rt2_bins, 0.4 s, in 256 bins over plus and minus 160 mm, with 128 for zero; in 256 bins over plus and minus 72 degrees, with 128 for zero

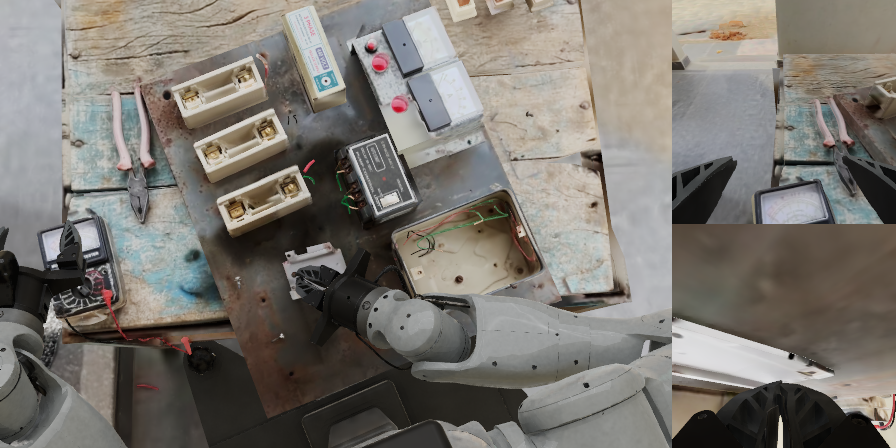R 295 -1 42, 59 50 -63, -64 77 0, 2. L 461 304 177, 79 -22 -57, -27 -96 -1, 79. Camera 148 -3 1218, 17 -7 -98, -36 -93 0

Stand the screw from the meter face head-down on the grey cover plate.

0 128 128 126 128 128 128 255 128 128 128 128 128 128 0
